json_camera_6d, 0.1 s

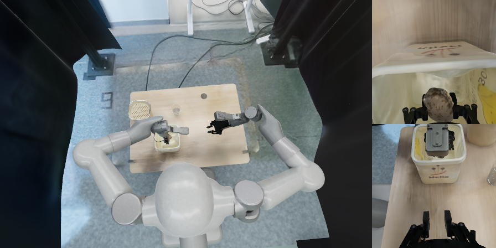R 137 30 1087, -77 30 56, -12 -93 34, 22. L -117 88 1221, 9 29 95, 9 95 -30, 31. Camera 1292, -1 -30 -95
{"right": {"position": [0.137, 0.030, 1.087], "rotation": [-0.626, -0.194, -0.755, -0.119, -0.934, 0.338], "gripper": 0.022}, "left": {"position": [-0.117, 0.088, 1.221], "rotation": [0.992, -0.109, -0.063, 0.085, 0.950, -0.299], "gripper": 0.031}}

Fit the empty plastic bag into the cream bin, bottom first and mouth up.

{"right": {"position": [0.137, 0.030, 1.087], "rotation": [-0.627, -0.194, -0.754, -0.118, -0.933, 0.338], "gripper": 0.023}, "left": {"position": [-0.115, 0.101, 1.256], "rotation": [0.994, -0.102, -0.047, 0.083, 0.950, -0.302], "gripper": 0.000}}
